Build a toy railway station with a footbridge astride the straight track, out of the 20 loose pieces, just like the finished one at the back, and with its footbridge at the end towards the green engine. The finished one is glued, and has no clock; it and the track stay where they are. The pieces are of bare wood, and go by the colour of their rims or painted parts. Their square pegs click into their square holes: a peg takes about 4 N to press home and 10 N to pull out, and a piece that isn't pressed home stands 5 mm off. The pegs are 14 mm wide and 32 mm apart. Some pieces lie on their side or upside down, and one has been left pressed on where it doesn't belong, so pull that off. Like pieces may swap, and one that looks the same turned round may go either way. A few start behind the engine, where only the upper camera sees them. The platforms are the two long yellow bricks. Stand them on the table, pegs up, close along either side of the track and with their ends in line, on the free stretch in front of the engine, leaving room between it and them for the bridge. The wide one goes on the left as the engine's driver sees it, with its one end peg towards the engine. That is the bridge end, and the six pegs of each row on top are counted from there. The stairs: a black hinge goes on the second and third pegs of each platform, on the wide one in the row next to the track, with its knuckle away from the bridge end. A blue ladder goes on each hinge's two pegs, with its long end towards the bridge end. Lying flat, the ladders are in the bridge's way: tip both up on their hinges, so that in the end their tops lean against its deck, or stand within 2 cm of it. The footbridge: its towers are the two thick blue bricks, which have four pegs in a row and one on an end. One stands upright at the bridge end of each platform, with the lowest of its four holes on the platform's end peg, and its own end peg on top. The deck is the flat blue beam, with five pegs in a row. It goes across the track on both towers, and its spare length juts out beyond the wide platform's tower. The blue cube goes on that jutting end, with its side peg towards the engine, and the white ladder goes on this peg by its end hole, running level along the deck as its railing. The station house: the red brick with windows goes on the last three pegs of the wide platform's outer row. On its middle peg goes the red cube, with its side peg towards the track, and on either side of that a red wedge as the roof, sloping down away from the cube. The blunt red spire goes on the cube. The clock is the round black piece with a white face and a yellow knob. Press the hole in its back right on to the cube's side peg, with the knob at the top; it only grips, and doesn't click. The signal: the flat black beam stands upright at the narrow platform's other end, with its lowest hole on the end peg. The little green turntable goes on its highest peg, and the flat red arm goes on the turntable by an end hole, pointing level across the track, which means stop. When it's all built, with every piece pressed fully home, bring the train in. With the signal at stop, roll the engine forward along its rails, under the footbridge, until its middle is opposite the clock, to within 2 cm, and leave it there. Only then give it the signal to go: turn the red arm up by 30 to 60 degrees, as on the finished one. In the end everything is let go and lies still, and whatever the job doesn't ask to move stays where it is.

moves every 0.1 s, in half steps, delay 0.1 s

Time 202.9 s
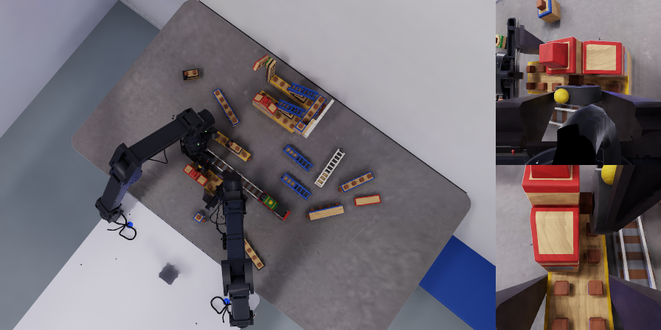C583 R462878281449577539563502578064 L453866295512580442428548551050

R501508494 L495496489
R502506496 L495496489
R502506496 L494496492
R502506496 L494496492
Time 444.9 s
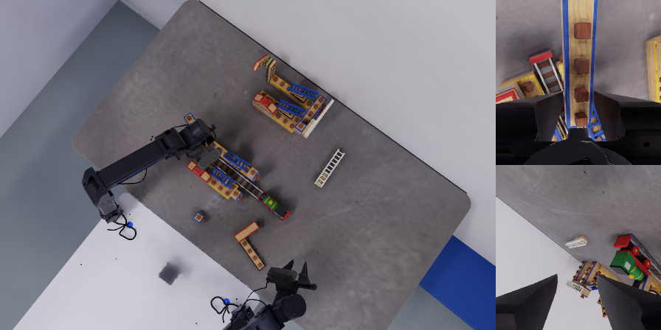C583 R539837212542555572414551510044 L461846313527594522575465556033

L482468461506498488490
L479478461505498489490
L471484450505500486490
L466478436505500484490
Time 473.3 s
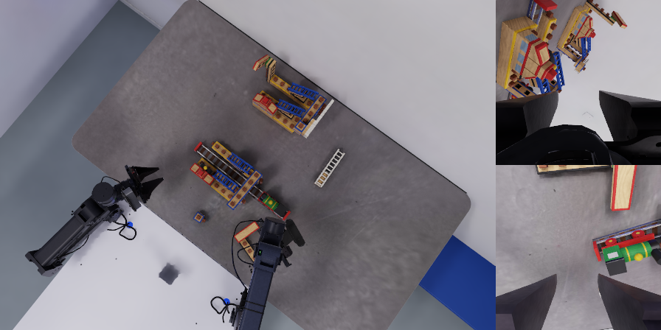C583 R524839230526596511452503588046 L423836286588517545483423562046

R551490458510520490500 L525512470487520499500
R558490443510524490500 L527516466486524501500
R556490444509524489500 L531520460482526503500
R556492444509526489500 L534524455477528506500
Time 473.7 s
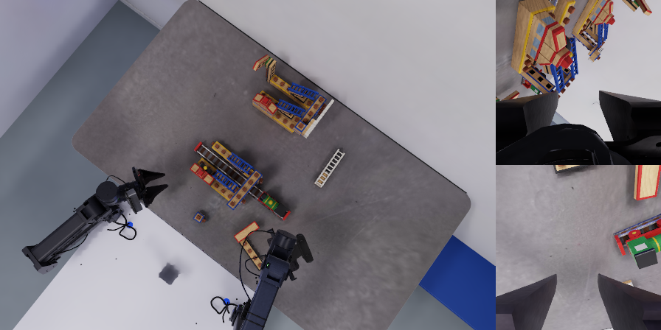C583 R531840220529595509464502593046 L428839280593520532492428569046

R543490464507518490500 L522516469484520505500
R537490473507516490500 L520516470483520507500
R537492473505516489500 L527520466478524511500
R530490480505512489500 L529528459472526516500
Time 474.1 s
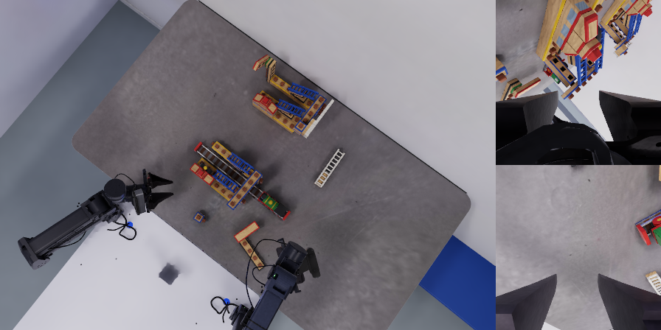C583 R536841212530595506477501597046 L433844274594529515507438578046

R522486496505504489500 L528528460471524514500
R517486503505500489500 L526530461471522514500
R515486504505500489500 L525530462470522517500
R515486504505500489500 L525530462470522517500
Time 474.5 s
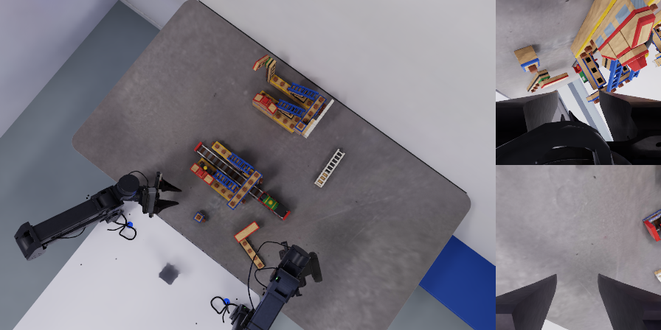C583 R538841210531595505480501598046 L438852267591542493526457586046

R515486504505502489500 L525532462470520517500
R512490503504502492500 L523532464470520517500
R508494501 L522526469473518514500
R506496501 L517518475480514510500
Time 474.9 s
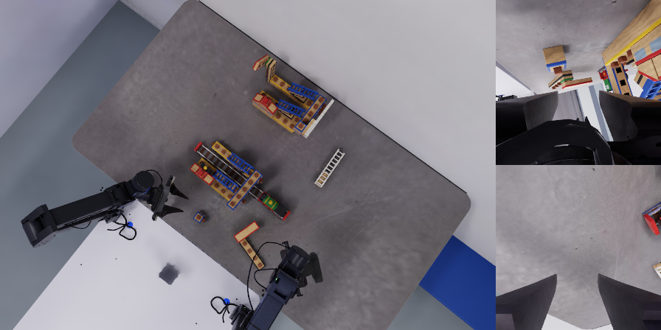C583 R539839210534594507480500598046 L443860260582550474541479589046

L515514479486510508500
L513512483487508507500
L511512485489506505500
L508510487491506504500
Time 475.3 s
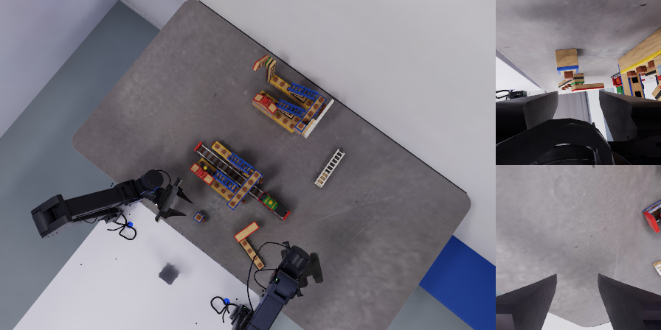C583 R540839210535594507480500598046 L445864257577552464547490588046

L509508489492506503500
L507506490492506503500
L507508490492506503500
L507508490492506503500
